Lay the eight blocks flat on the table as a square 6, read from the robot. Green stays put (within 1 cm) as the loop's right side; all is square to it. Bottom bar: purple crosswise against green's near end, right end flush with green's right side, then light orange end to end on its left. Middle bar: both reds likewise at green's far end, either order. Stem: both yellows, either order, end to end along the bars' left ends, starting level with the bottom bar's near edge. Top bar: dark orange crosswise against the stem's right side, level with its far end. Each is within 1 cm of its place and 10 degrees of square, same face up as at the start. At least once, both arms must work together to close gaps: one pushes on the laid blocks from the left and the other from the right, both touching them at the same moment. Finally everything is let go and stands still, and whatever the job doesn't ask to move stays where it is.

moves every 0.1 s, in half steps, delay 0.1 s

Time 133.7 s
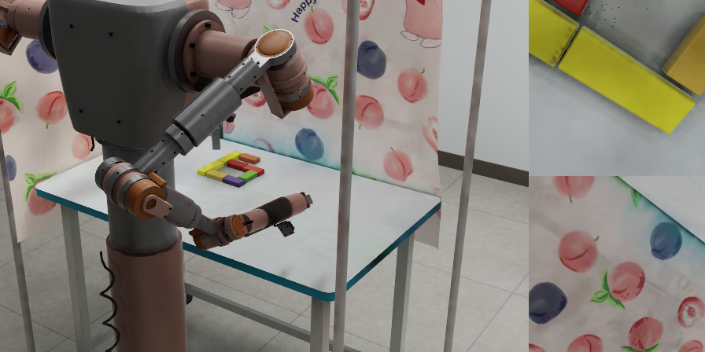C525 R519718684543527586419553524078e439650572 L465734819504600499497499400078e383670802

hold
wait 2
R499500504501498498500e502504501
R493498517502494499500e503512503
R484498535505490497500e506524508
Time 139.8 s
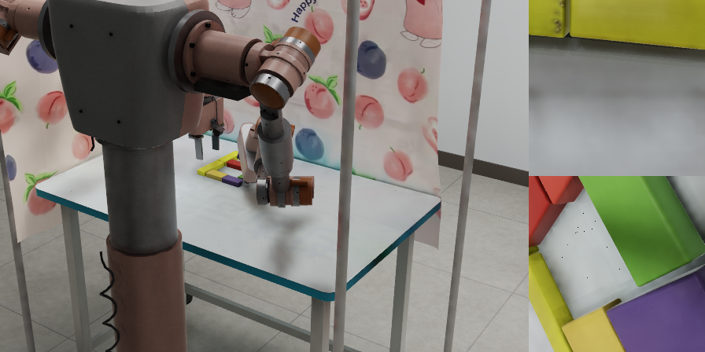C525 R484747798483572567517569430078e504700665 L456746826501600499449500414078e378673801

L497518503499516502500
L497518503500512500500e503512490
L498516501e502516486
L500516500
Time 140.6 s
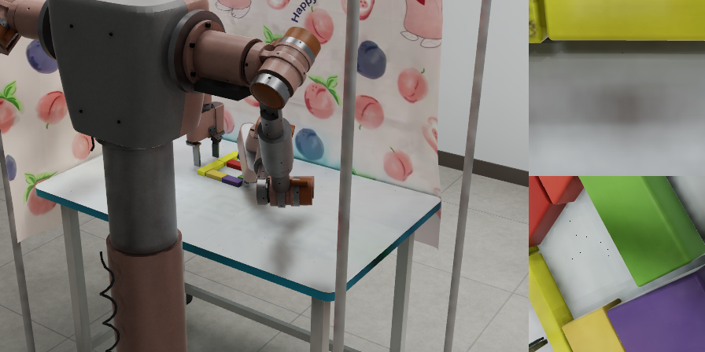C525 R484747798483572567517569430078e504700665 L455752827501600499442500419078e378675799

L500512500
L502508499
L505506497
L505502495e510508488
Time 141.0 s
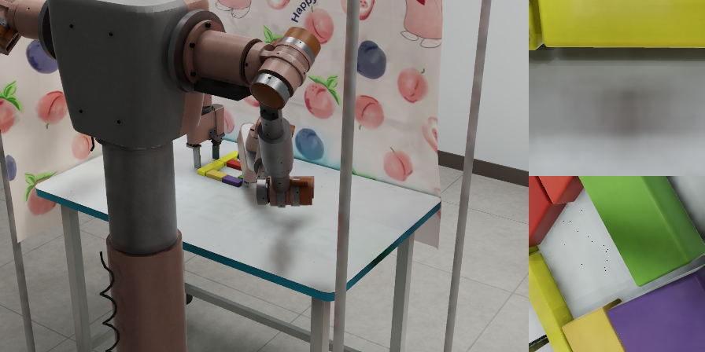C525 R484747798483572567517569430078e504700665 L456754827501600499442500419078e379676798

L507500496e510508488
L507500496
L505500497
L505500497
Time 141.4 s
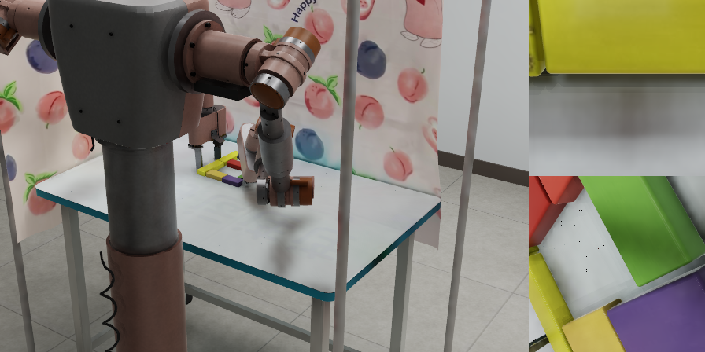C525 R484747798483572567517569430078e504700665 L457754826501600499442500419078e380677797

L505500497
hold
L502500499
L503500497
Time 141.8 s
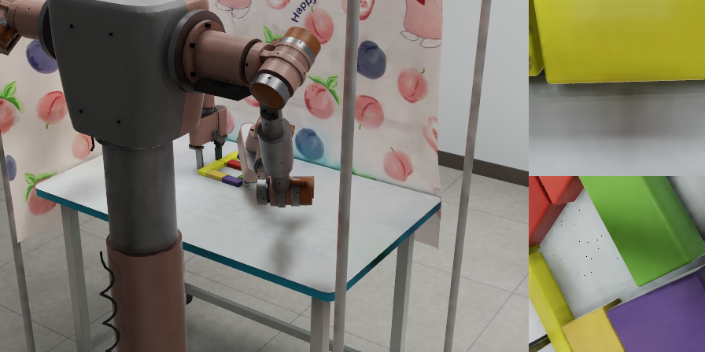C525 R484747798483572567517569430078e504700665 L458754825501600499442500419078e381677797

L505500497
L505500497
L505500497
L505500497
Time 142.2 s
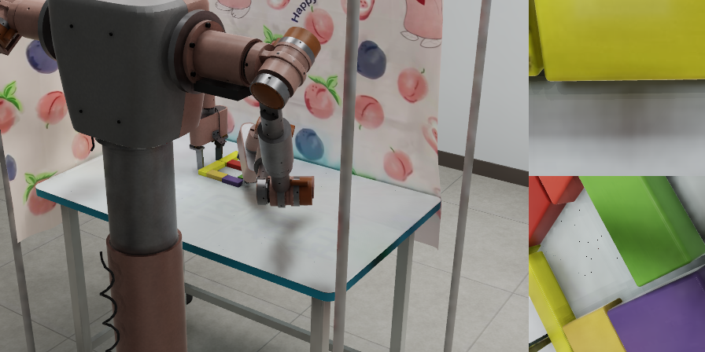C525 R484747798483572567517569430078e504700665 L458755825500600500442500419078e381677796

L505500495
L505500495
L503500497
hold
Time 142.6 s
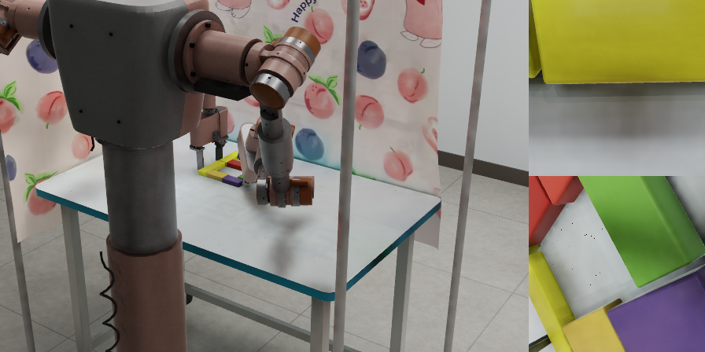C525 R485747798483572567518569430078e504700665 L458755825500600500442500419078e381677796

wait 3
L497496503
L490492508
L487478509
L485466510
L487444511
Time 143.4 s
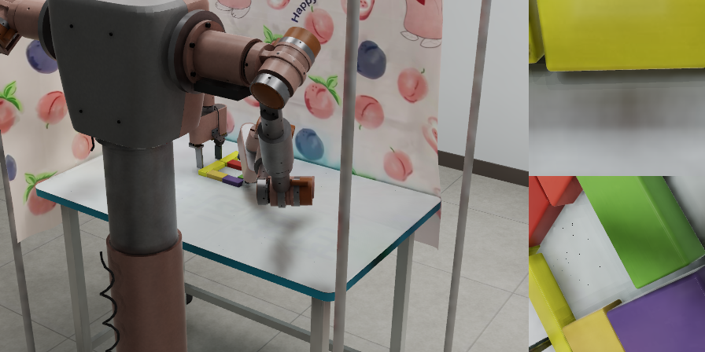C525 R485747798483572567518569430078e504700665 L457751825501600499442500419078e380676798

L491424510
L498426506
L499436504
L499456502
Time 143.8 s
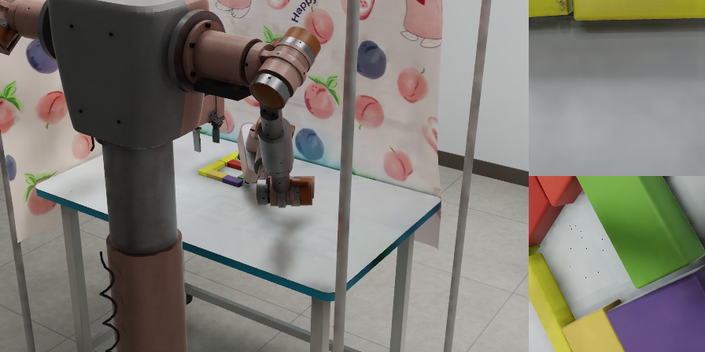C525 R485747798483572567518569430078e504700665 L456737826501600499442500419078e378673801

L499472504
L498488501
L498496501
hold
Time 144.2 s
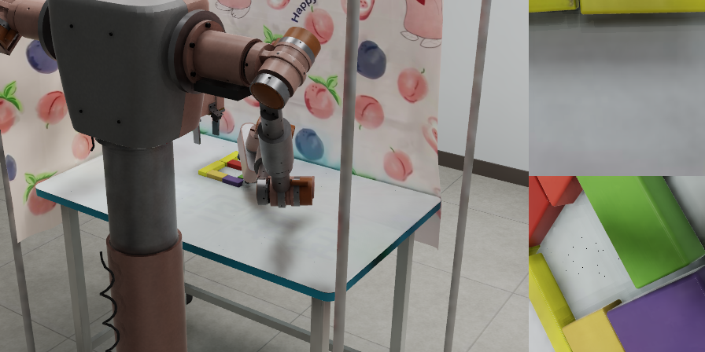C525 R485747798483572567518569430078e504700665 L456733826501600499442500419078e378672802

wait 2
R510478492e495502495
R542434470e483508481
R576404450e475510470
R576424450e478508473
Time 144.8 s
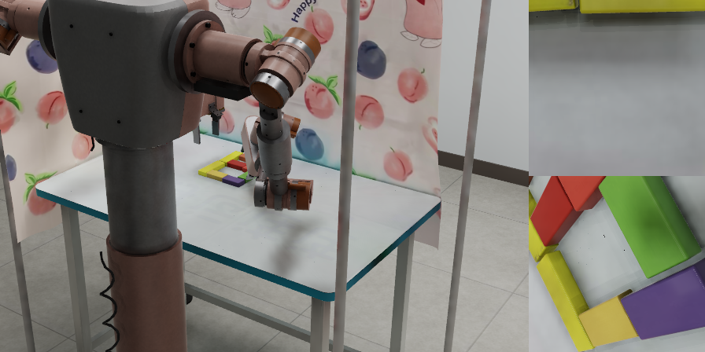C525 R492736792482572567519569430078e502701663 L456733826501600499442500419078e378672802

R540466474e489504487
R510492492
hold
hold
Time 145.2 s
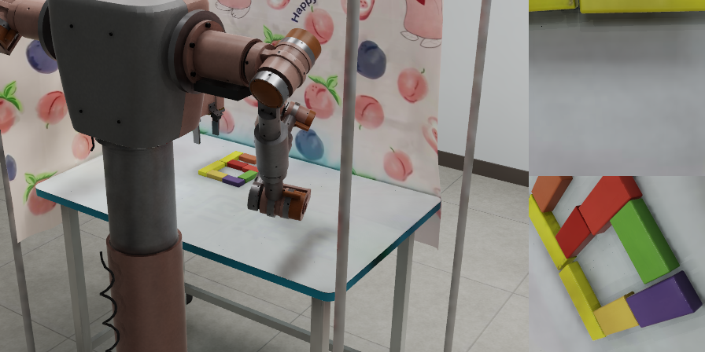C525 R497731789483572567517570430078e500702660 L456733826501600499442500419078e378672802

hold
hold
hold
hold
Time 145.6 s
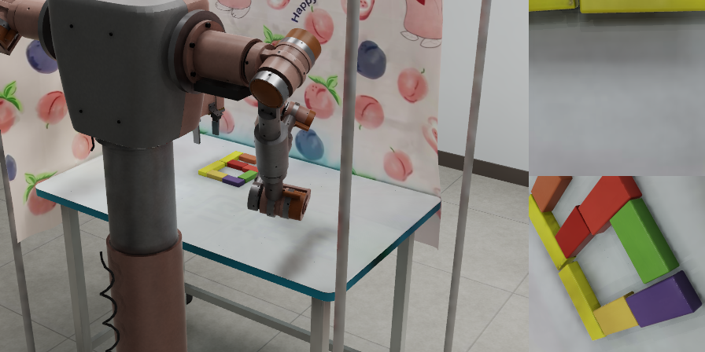C525 R497731789483572567517570430078e500702660 L456733826501600499442500419078e378672802

hold
hold
hold
hold
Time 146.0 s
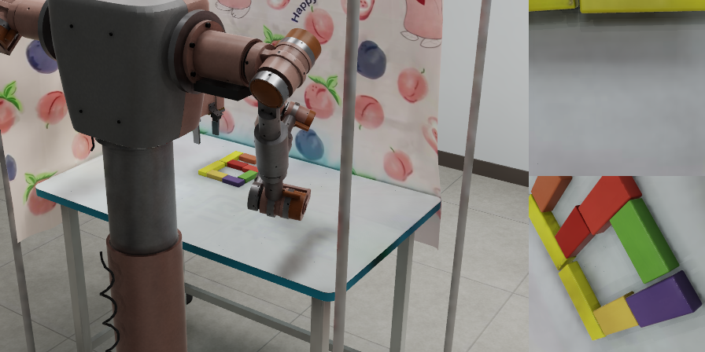C525 R497731789483572567517570430078e500702660 L456733826501600499442500419078e378672802

hold
hold
hold
hold
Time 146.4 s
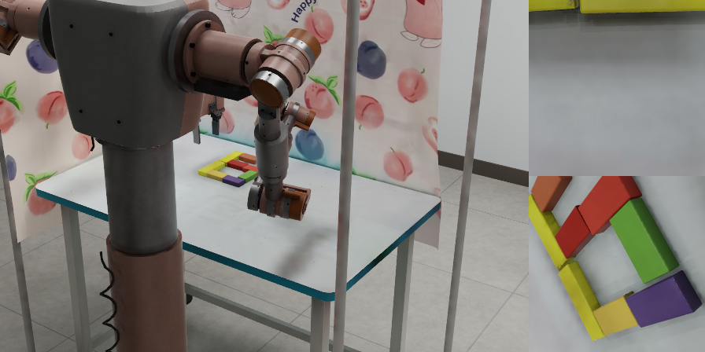C525 R497731789483572567517570430078e500702660 L456733826501600499442500419078e378672802

done
